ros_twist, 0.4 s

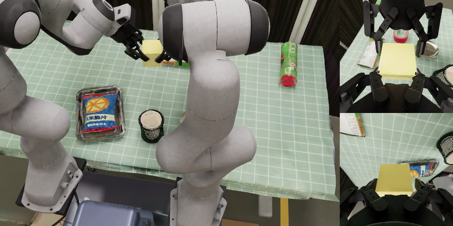R 449 -13 215, -15 63 -76, -97 -23 0, 84. L 443 31 215, 14 -63 -76, -97 -23 1, 61. Camera -462 -258 1155, 56 13 -82, 21 -98 0

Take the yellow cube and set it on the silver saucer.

right_twist: {linear: {x: 0.000, y: -0.001, z: 0.001}, angular: {x: 0.00, y: 0.00, z: 0.01}}
right_gripper: {position: 0.060}
left_twist: {linear: {x: -0.002, y: 0.001, z: 0.001}, angular: {x: 0.01, y: -0.01, z: 0.01}}
left_gripper: {position: 0.085}
